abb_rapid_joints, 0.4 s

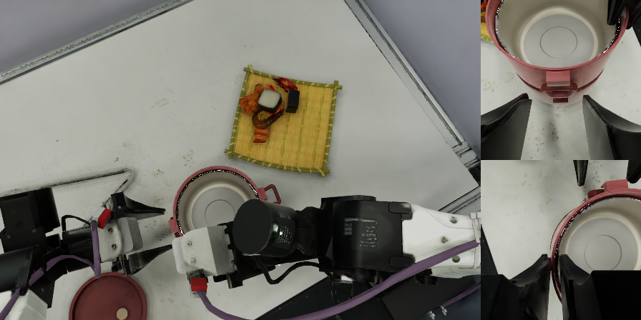R joints 56 78 64 -33 -11 -14, 180 7 178, 22 67 -71, 96 -27 4, 8. L joints -15 94 65 -46 71 74, 263 81 156, -17 -93 -33, -98 18 -1, 53. Camera 158 2 775, 23 -14 -96, -48 -88 1
T_ROB_R: MoveAbsJ [55.7,77.9,64.4,-33.5,-11.5,-13.9], vmax, fine, tool0;
T_ROB_R: g_MoveTo 8.1;
T_ROB_L: MoveAbsJ [-15.2,94.0,64.8,-45.6,70.7,73.6], vmax, fine, tool0;
T_ROB_L: g_MoveTo 53.1;

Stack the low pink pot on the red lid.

T_ROB_R: g_MoveTo 0.0;
T_ROB_L: MoveAbsJ [-18.0,91.9,60.7,-34.8,68.7,62.8], vmax, fine, tool0;
T_ROB_L: g_MoveTo 54.0;
